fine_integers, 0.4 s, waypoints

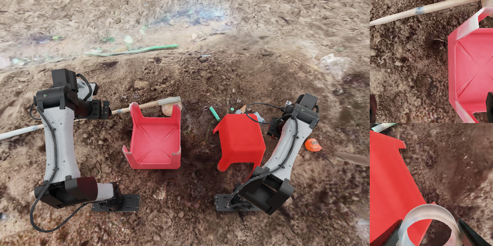R 223 -409 612, 33 -14 -93, -42 -91 -1, 47. L 272 307 693, 46 -1 -89, 1 -100 2, 98. Camera -170 -36 1296, 55 0 -84, 0 -100 0
22266,-40924,61239,29539,-6561,5484,4715,27230,30670,69298,30329,240,7450,9820

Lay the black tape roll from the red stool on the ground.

11581,-50889,53516,28035,-10984,4192,254,27232,30670,69305,30327,240,7455,9820
